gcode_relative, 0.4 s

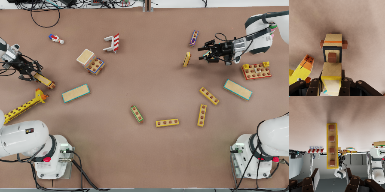R 510 -285 131, -4 96 -27, -100 -4 1, 56. L 394 655 62, -25 -43 -87, 87 -49 -1, 32. Camera -89 23 1038, 35 1 -94, 0 -100 -1

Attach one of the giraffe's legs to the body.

T1 G91 G1 X-0.2 Y5.0 Z-9.7 A0.3 B-0.5 C0.2 S55.4
T2 G91 G1 X0.0 Y0.0 Z0.0 A0.0 B0.0 C0.0 S0.3
